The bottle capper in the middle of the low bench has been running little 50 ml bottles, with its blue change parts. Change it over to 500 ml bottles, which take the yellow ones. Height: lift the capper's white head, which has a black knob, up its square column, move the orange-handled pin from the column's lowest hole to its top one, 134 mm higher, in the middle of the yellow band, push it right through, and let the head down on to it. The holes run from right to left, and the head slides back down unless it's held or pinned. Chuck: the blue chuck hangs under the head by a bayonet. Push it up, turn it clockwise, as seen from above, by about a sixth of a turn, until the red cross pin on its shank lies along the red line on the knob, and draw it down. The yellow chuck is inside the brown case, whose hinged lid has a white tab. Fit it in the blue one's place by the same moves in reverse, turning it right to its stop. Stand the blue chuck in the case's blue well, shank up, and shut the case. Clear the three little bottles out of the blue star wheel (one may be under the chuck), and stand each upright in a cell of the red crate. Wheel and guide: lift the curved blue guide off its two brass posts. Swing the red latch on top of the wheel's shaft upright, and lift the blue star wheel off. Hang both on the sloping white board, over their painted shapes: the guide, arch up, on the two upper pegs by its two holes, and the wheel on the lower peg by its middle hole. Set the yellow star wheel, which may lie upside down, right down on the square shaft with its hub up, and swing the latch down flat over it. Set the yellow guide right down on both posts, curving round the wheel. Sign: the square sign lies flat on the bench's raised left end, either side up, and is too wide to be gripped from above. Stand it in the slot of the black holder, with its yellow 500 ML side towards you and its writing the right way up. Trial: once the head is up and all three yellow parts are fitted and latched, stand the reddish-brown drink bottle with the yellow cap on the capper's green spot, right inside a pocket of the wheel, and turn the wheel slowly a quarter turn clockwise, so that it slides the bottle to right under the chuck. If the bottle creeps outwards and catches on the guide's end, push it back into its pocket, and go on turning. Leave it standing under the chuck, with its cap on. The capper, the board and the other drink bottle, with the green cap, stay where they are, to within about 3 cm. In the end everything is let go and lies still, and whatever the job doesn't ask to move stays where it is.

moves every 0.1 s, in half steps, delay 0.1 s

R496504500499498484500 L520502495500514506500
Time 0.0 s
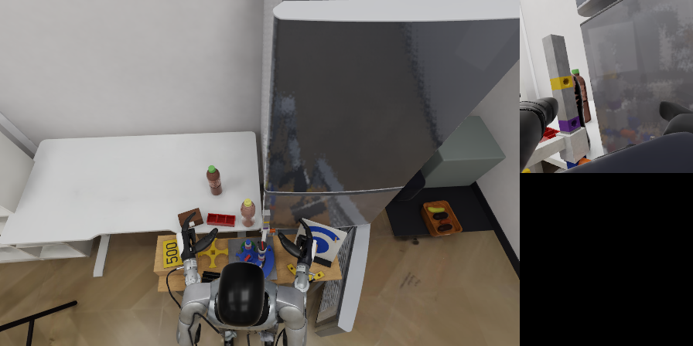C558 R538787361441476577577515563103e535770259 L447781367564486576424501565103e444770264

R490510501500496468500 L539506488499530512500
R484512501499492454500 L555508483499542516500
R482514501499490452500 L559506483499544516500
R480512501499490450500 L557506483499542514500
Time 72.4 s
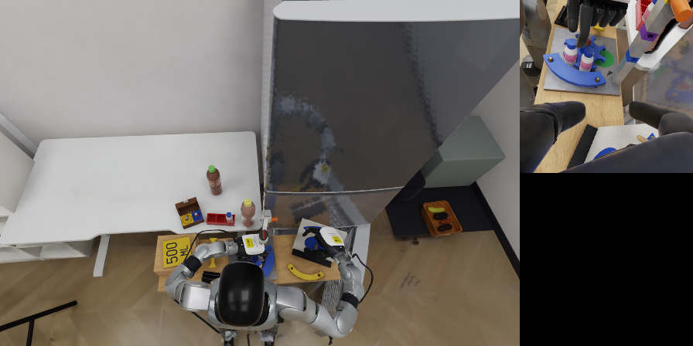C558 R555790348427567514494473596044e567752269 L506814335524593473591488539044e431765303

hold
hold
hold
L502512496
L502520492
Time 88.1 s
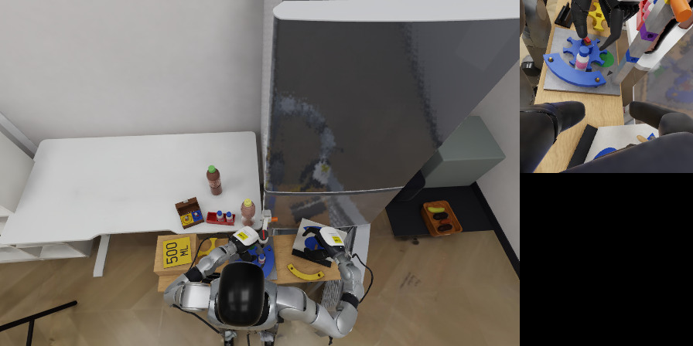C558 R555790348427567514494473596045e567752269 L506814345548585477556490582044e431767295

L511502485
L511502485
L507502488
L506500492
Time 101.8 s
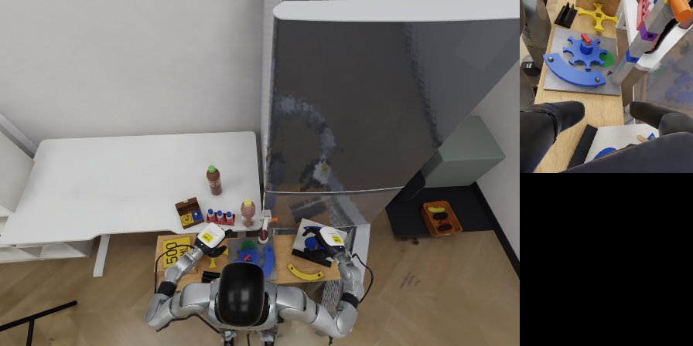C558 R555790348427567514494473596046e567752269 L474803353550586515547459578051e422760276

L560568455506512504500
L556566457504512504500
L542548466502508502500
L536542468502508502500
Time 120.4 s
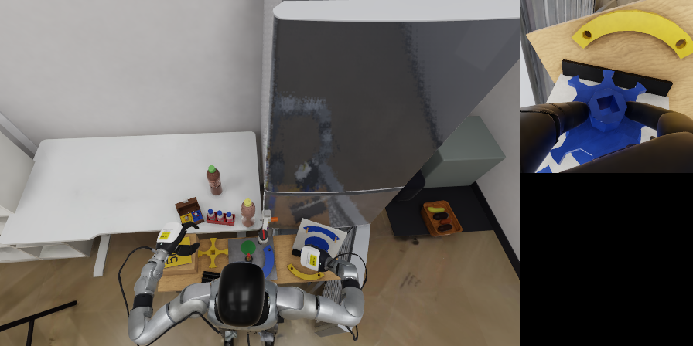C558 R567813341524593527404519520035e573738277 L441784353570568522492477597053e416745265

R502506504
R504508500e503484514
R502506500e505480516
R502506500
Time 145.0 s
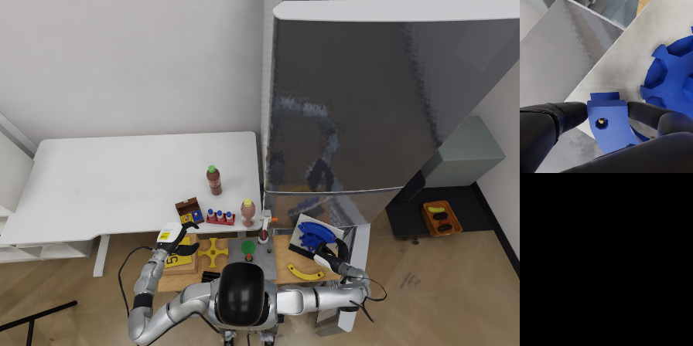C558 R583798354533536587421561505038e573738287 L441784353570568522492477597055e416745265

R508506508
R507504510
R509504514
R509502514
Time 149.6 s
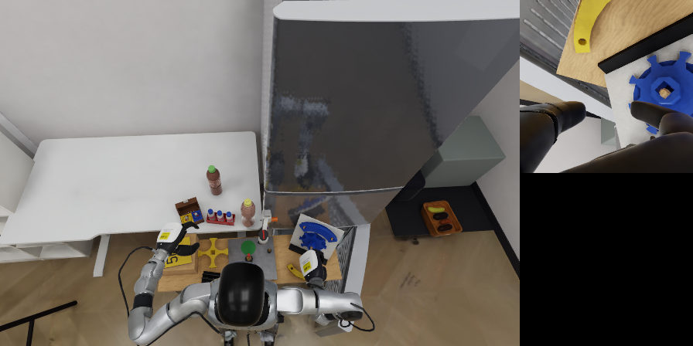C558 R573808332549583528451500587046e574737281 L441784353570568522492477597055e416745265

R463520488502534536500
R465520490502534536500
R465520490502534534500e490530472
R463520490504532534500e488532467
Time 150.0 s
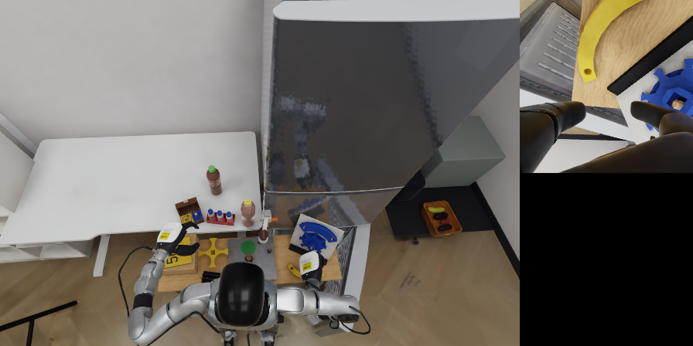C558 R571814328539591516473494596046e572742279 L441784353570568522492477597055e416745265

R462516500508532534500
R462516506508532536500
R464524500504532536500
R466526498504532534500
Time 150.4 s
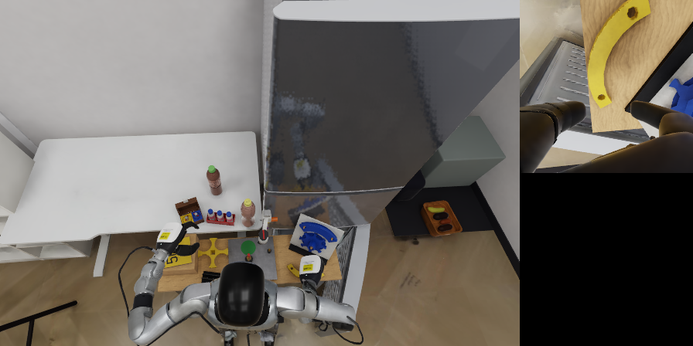C558 R568820323525596508497492600047e570748274 L441784353570568522492477597055e416745265

R470530502505522526500
R478530505507512518500
R486528507507506510500
R484522507506502508500
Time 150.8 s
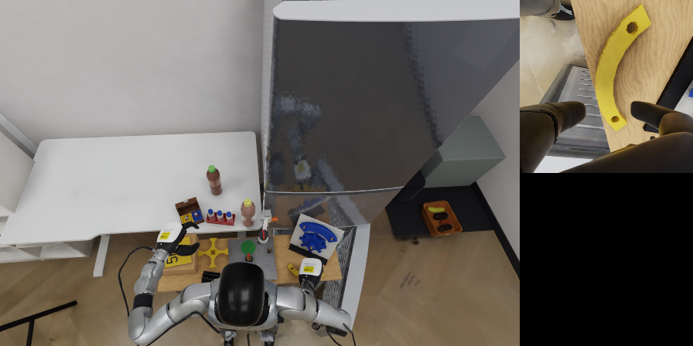C558 R565827321514599505512493599047e567752271 L441784353570568522492477597055e416745265

R484516507504500508500
R484512507504500506500
R482512507504500508500e487514485
R480512507504500506500e485514485
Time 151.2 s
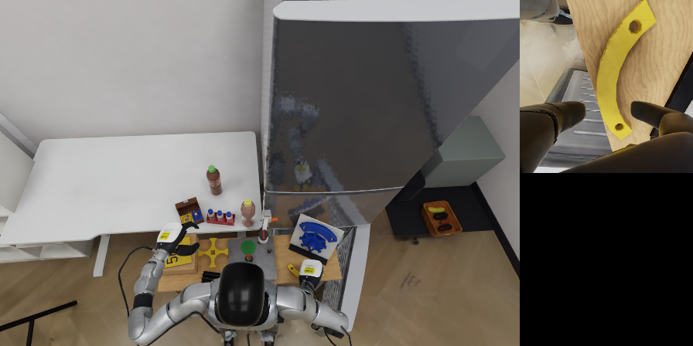C558 R565831321512599504516494599047e566754270 L441784353570568522492477597055e416745265

R485508513506498506500
R483502515508496504500
R483498511506496504500
R480496509506496504500
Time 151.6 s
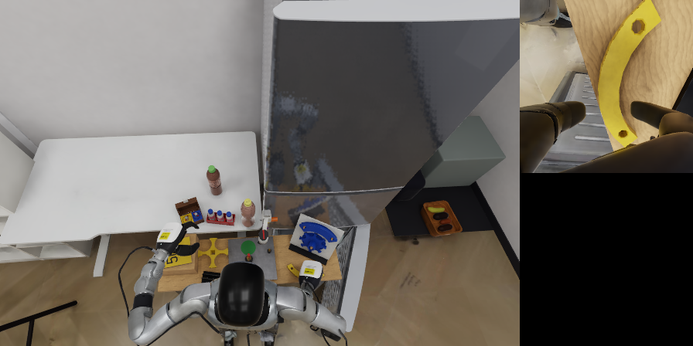C558 R565834320510599504518494598047e564756269 L441784353570568522492477597055e416745265

R482494509506496504500
R482494509506496504500
R482494509504496504500
R484494509
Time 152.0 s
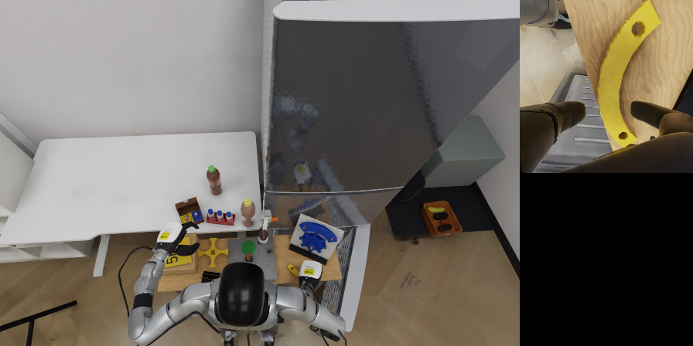C558 R565834320510599505517493598047e564756268 L441784353570568522492477597055e416745265

R486494507
R492496504
R496498502
hold
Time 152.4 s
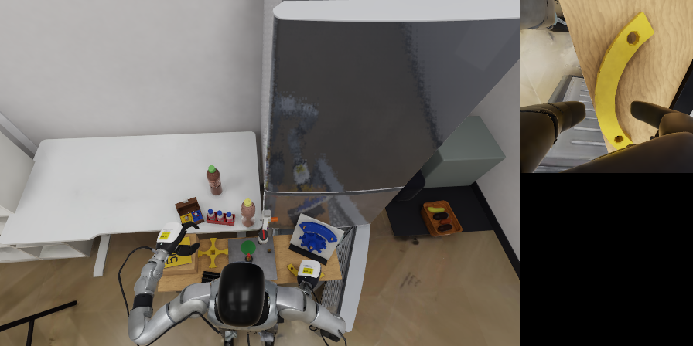C558 R563833322509599507516492598047e564756268 L441784353570568522492477597055e416745265

hold
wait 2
R502512500
R504522500
R506522498
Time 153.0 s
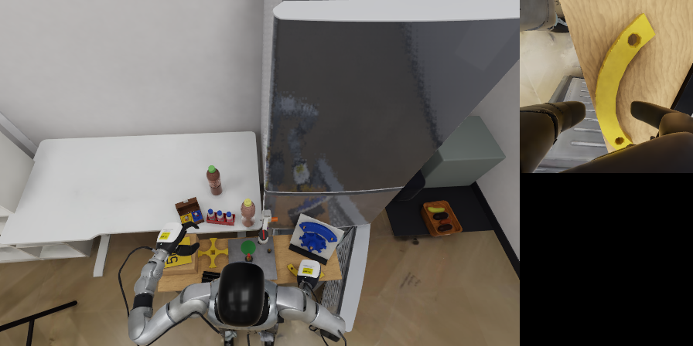C558 R563834322508599507516492598047e563757268 L441784353570568522492477597055e416745265

R508520498
R506520498
R506522496
R506516496
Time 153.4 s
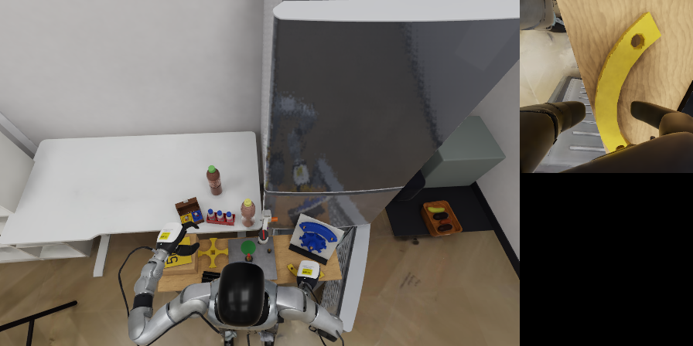C558 R563837322508599507515492598047e562758268 L441784353570568522492477597055e416745265

R506508498
R504504498
R504506498500502500474
R504508498500502500474
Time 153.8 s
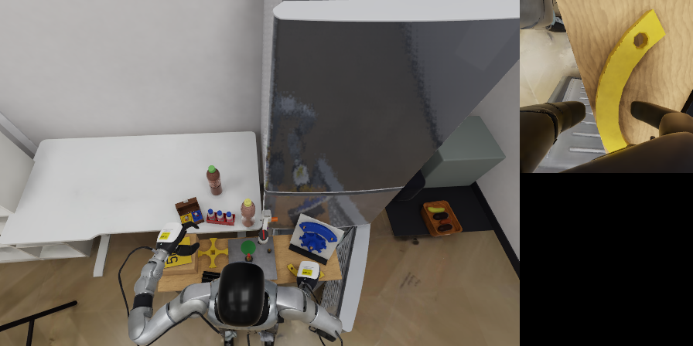C558 R563838322509599507515492598044e562759268 L441784353570568522492477597055e416745265

R504510498500502500489
R506512496
R504512496
R504512498
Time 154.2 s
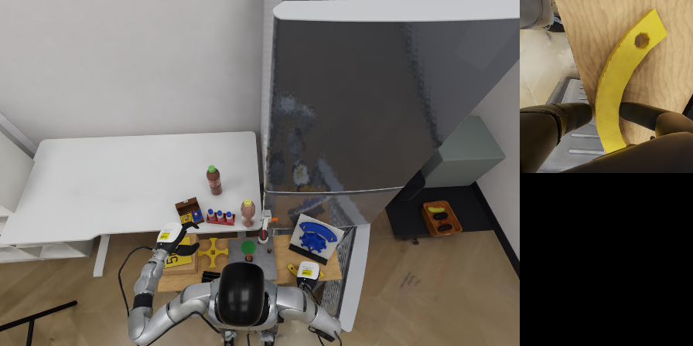C558 R563839322509599508515491598025e561760268 L441784353570568522492477597055e416745265

R504508498
R504506496
R504504496498502500475
R504504496498502500475
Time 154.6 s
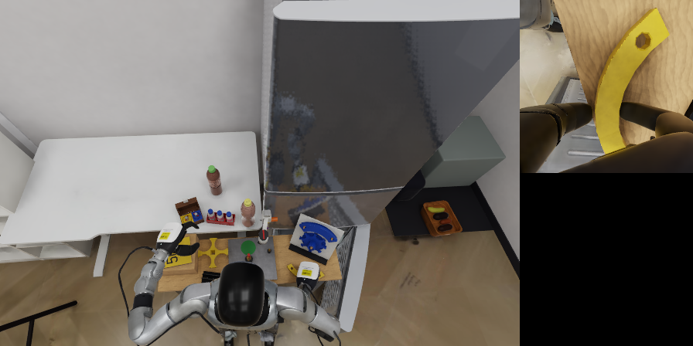C558 R563840322509599508515491598024e560760269 L441784353570568522492477597055e416745265

R504504496498502500484
R504504496498502500484
R504504496498502500484
R504504496
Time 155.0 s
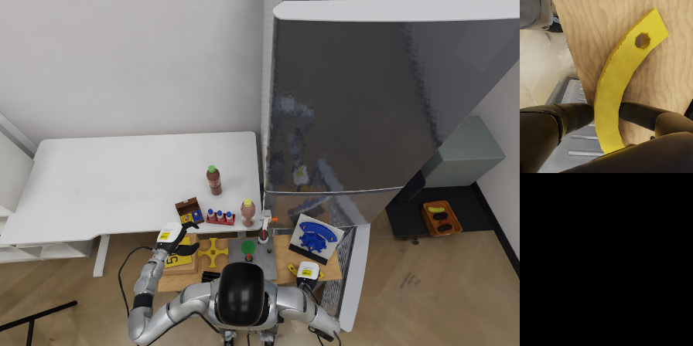C558 R563840322509599508516491598022e561760269 L441784353570568522492477597055e416745265

R504502496
R504502496
R504504496
R504502498
R504502498
R504504496
R504502498
R500480498
R498460498500500502490
R482446505502484502490
R465444516504468502490
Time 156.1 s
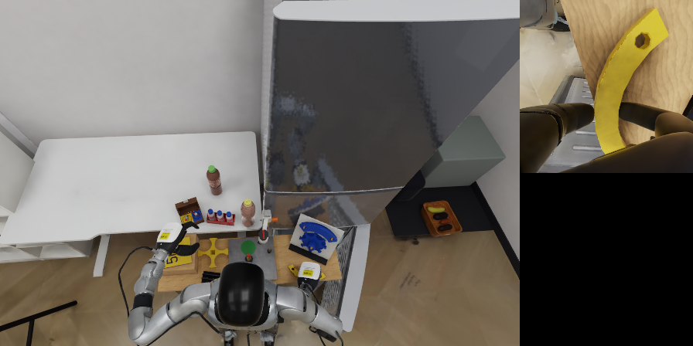C558 R564837321508599506516493598022e563758268 L441784353570568522492477597055e416745265

R453452521504458500490
R447462517502454502490
R447466519502454502490
R449468517500454502490
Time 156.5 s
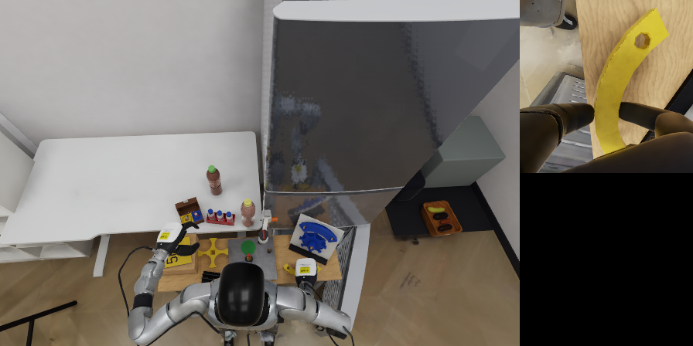C558 R559830324507599509494492599022e568751270 L441784353570568522492477597055e416745265

R447472515500454502490
R447474513500454504490
R449476513500454504490
R447478513500454504490
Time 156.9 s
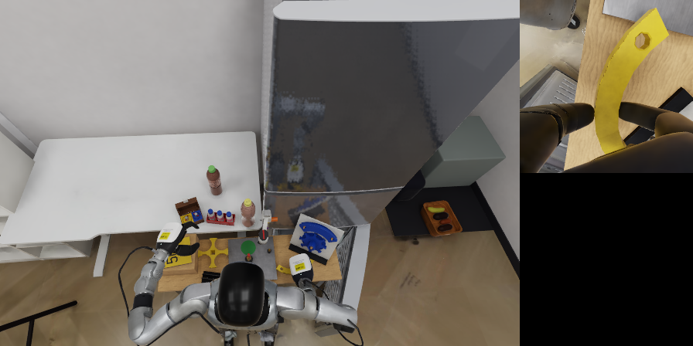C558 R552825328504599510468492594022e571744274 L441784353570568522492477597055e416745265

R447480513500454502490
R449480513500454502490
R453482511500454502490
R455484511498454502490
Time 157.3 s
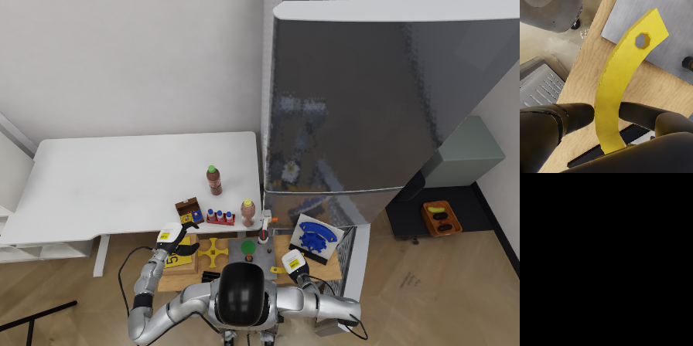C558 R543822331501599511444491583022e573740278 L441784353570568522492477597055e416745265

R456488508498454500490
R456488508498454500490
R458492508498456500490
R462492510498456500490
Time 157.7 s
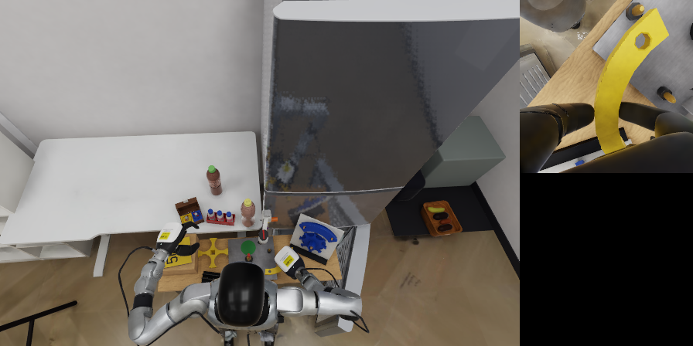C558 R535820334497599510424491565022e574737282 L441784353570568522492477597055e416745265

R463494512500456500490
R461492514500456500490
R457496514500458502490
R459498516500458502490
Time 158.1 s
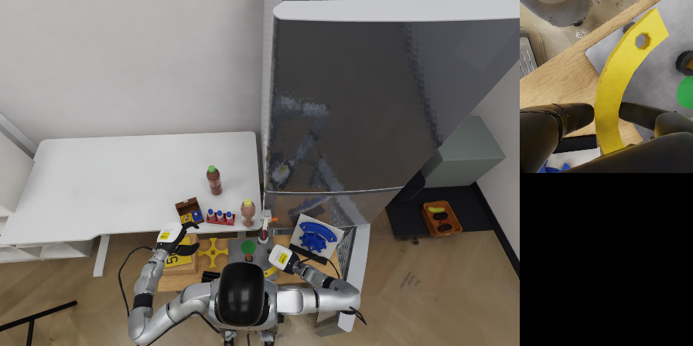C558 R528819337495599509410492542022e573738287 L441784353570568522492477597055e416745265

R471512512500470502490
R484522507498482502490
R492526506500492502490
R495520510502494502490
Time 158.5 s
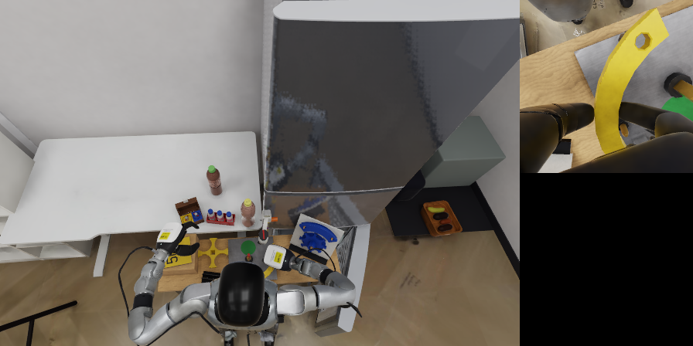C558 R522822337493600507404492525022e572742291 L441784353570568522492477597055e416745265

R497512514
R495508514502498502490
R495506514502498502490
R493506514
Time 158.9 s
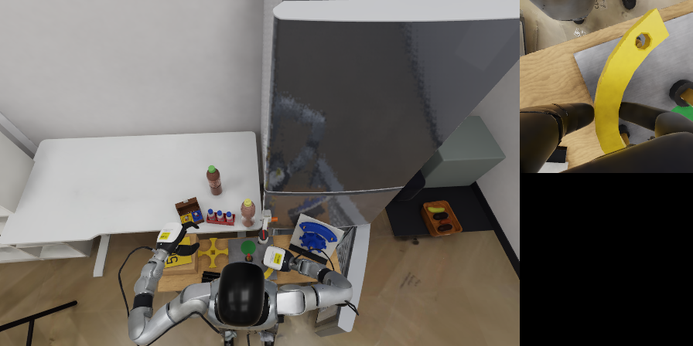C558 R522827337493600506403492522022e571745293 L441784353570568522492477597055e416745265

R495506514502498502490
R493500514
R495496512
R497494510
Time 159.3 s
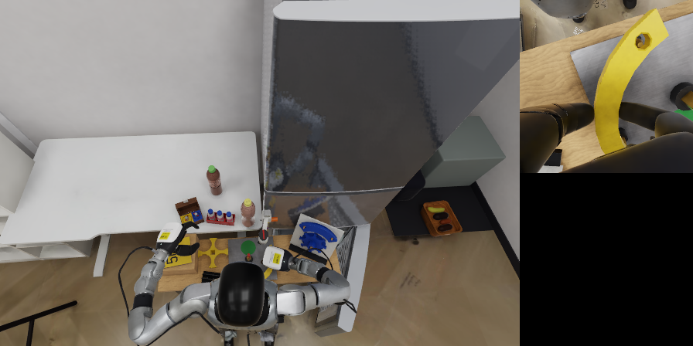C558 R521828338493600507402492520022e570747294 L441784353570568522492477597055e416745265

R497494510
R497494510
R497494510
R496494508
R496494508
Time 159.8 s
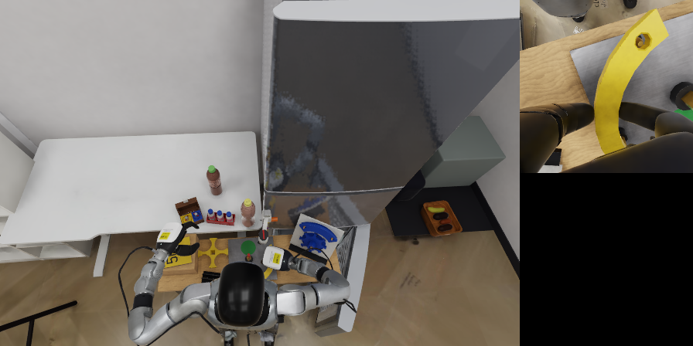C558 R521828338493600507402492520022e569747294 L441784353570568522492477597055e416745265

R498494508
R498494506
R498496504
hold
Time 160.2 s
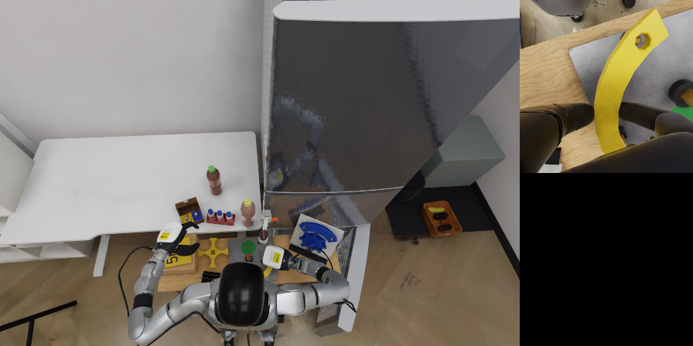C558 R521828339493599507403491521022e569747294 L441784353570568522492477597055e416745265

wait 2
R498504502500496502490
R494510502500494502490
R498514500
R504518494
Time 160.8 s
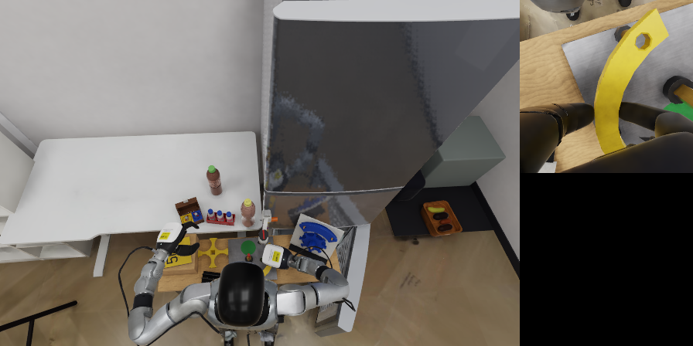C558 R520828340491599508403489520022e569748295 L441784353570568522492477597055e416745265

R506516492
R504514494
R504516496
R504520496
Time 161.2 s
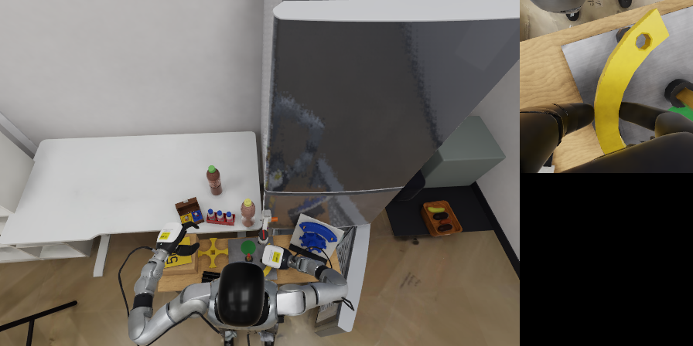C558 R520829340490599507402489519022e568749296 L441784353570568522492477597055e416745265

R500500500500500500490
R500500500
hold
hold
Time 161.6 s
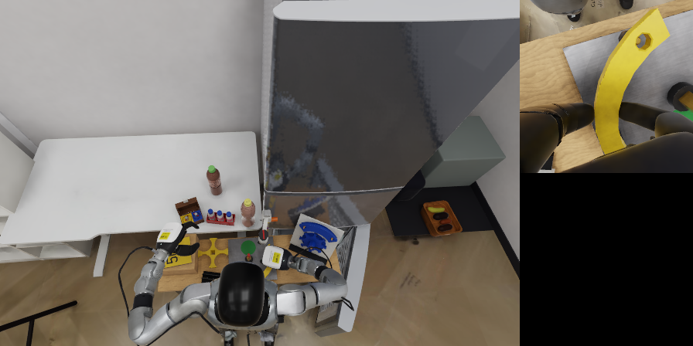C558 R520830339490599507402489518022e568749296 L441784353570568522492477597055e416745265

hold
hold
hold
hold
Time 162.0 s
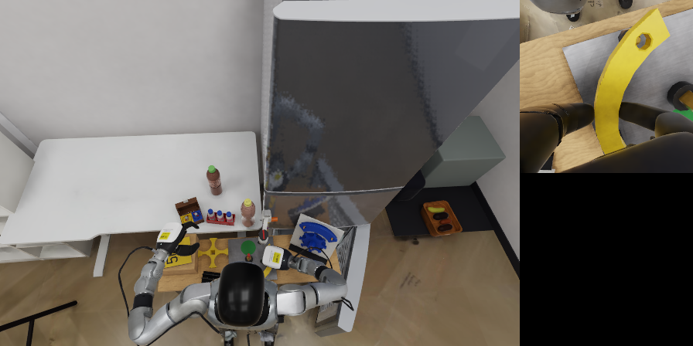C558 R520830340490599507402489519022e568749296 L441784353570568522492477597055e416745265

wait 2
R500490500
R500480500
R498480500
R496488500
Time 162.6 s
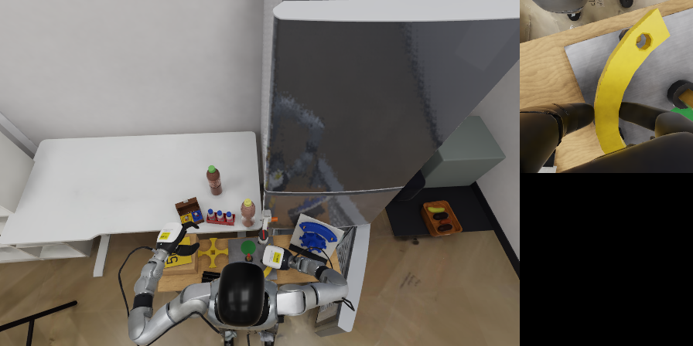C558 R520829340490599508402489519022e568748295 L441784353570568522492477597055e416745265

R498494498
hold
hold
R502500498500498496490
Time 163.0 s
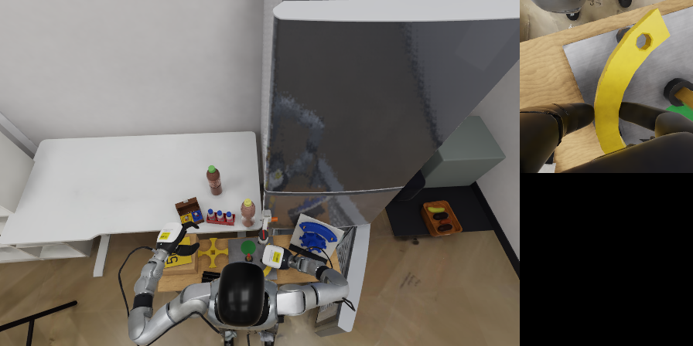C558 R520828340490599508402489519022e569748295 L441784353570568522492477597055e416745265

R504502498502498492490
R504502496502498494490
R504502498
R504506496
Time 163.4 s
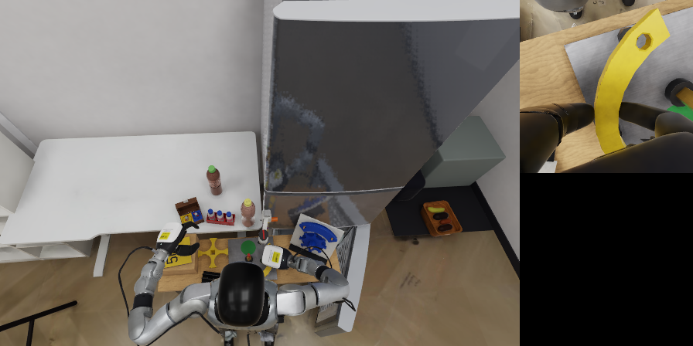C558 R520828340492599508402491518022e569747295 L441784353570568522492477597056e416745265

R504510496
R502512496
R502514496
R502514494
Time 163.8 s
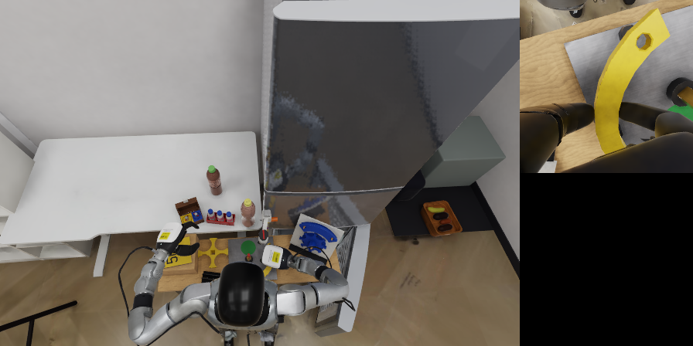C558 R520829340493599509402491518022e569748295 L441784353570568522492477597056e416745265

R504516494
R504516494
R500500500500500500490
R500500500
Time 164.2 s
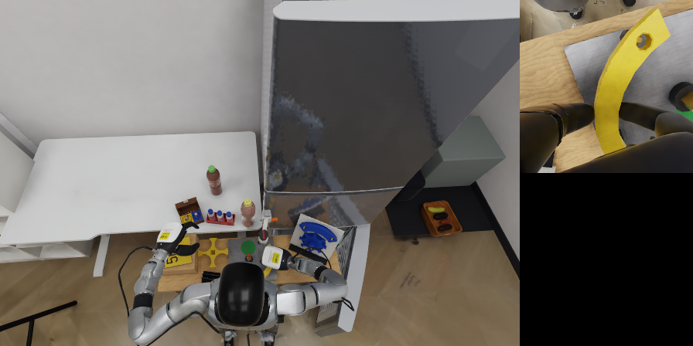C558 R520830340492599508402491518022e568749296 L441784353570568522492477597056e416745265

hold
hold
hold
hold
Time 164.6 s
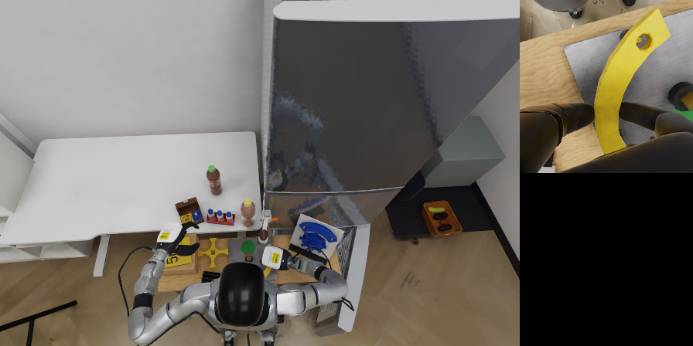C558 R520830340492599508402491518022e568749296 L441784353570568522492477597056e416745265

hold
hold
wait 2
R500490500
R500480500
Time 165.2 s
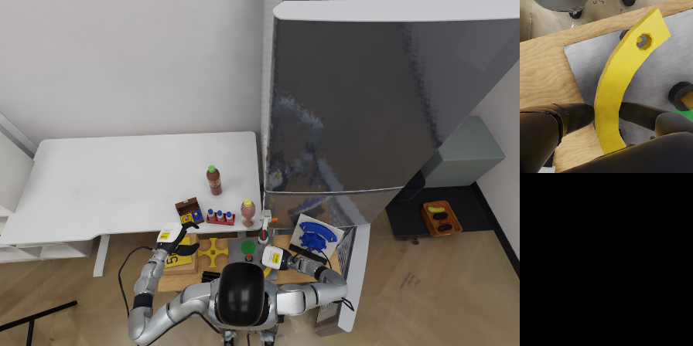C558 R520830340492599508402491518022e568749295 L441784353570568522492477597056e416745265

R498482500
R496488500
R496494500
R498496500
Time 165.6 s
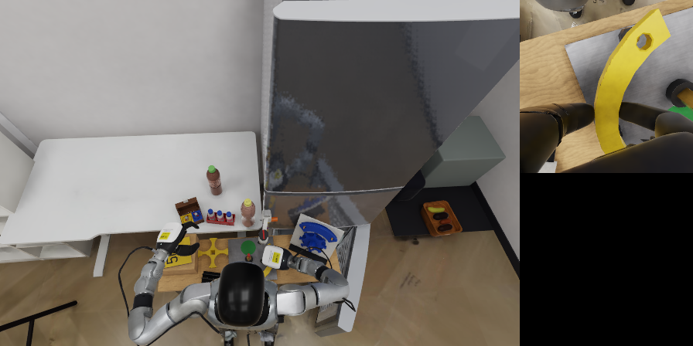C558 R520828340492599509402491518022e569748295 L441784353570568522492477597056e416745265

hold
hold
hold
hold
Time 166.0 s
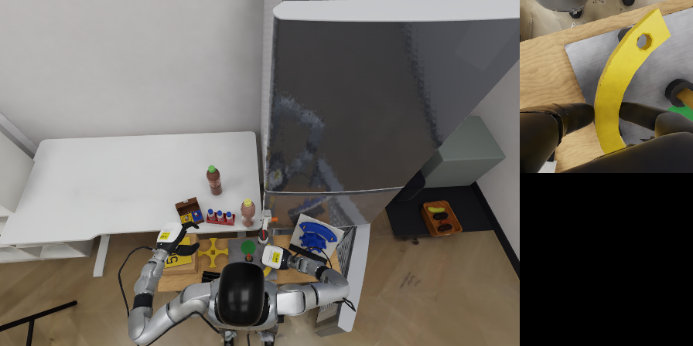C558 R520828340492599509402491518022e569748295 L441784353570568522492477597056e416745265

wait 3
R506504498
R508508494502498500490
R508512496
R508516496
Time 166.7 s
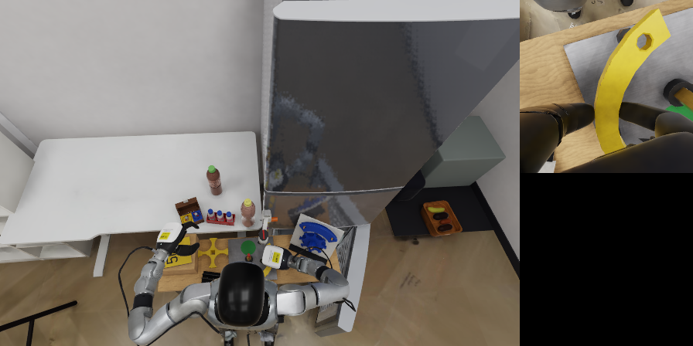C558 R520828340491599509402490518022e569748295 L441784353570568522492477597056e416745265

R506516496
R504516494
R502516494
R502518494
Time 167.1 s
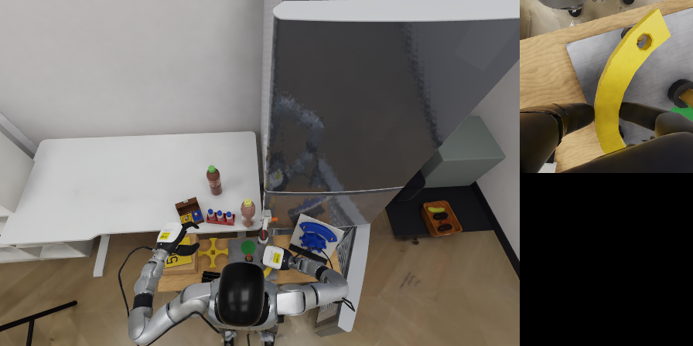C558 R520829340491599510402490517022e569749295 L441784353570568522492477597056e416745265

R504520494
R504522496
R506524496
R506522498
